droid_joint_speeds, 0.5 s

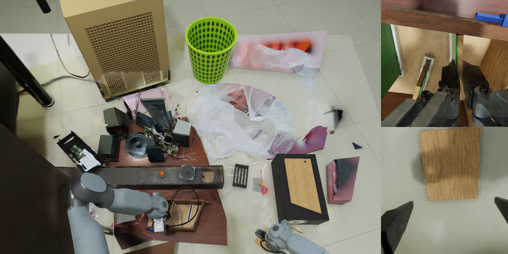R joints -43 23 -44 96 138 -1 45, 232 -362 36, 0 0 -100, -71 -70 0, 94. L joints -16 -63 111 -93 21 2 37, 328 155 65, 1 0 -100, -16 99 0, 6. Camera 74 -16 1528, 48 3 -88, 2 -100 -2

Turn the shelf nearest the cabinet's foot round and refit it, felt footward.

[0.00, 0.00, 0.00, 0.00, 0.00, 0.00, 0.00, 0.07, -0.26, 0.04, -0.04, -0.19, -0.17, -0.11, 0.22, 1.00]
